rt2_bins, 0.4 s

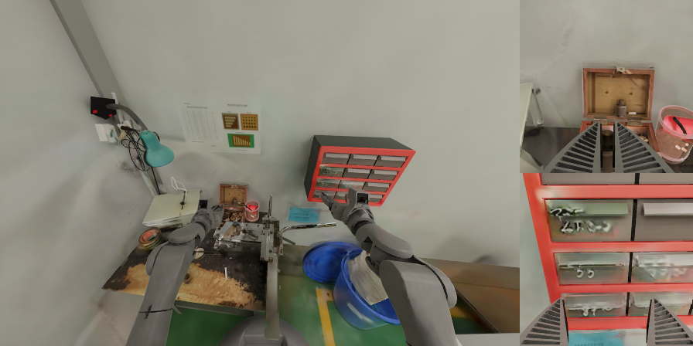R 550 -309 319, 94 -13 -31, -13 -99 0, 99. L 594 231 198, 88 -4 -47, -5 -100 0, 14. Base. Camera 58 27 757, 84 0 -54, 0 -100 1

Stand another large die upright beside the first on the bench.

0 128 128 128 128 128 128 44 48 135 124 128 109 140 255 128 128 128
